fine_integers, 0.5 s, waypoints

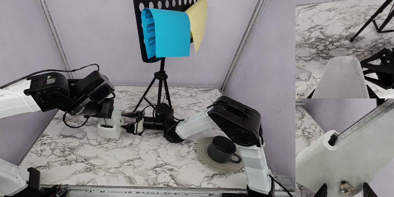R 264 103 150, 12 99 -3, 56 -4 83, 50. L 237 164 254, 70 -9 -71, -14 -99 -2, 58. Camera -161 -4 633, 77 0 -64, 2 -100 2
26397,10272,15027,-7146,-19216,-19268,4985,23716,16427,25383,28603,-2172,11789,5801

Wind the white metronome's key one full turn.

26517,10218,15062,-6304,-19884,-20047,5046,23614,16529,25381,28666,-2274,11743,1784
